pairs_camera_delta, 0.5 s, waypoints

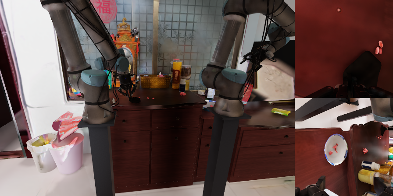R 724 -223 1125, -74 62 26, -66 -73 -17, 88. L -116 1 1013, 20 91 36, 93 -30 22, 9. Camera 445, 1 -95 -30

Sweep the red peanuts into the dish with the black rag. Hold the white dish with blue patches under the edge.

R: position x=+0 y=+0 z=+1 | L: position x=-33 y=-7 z=+23 rotation rx=+0.0 ry=+0.3 rz=+0.1 grip=-9
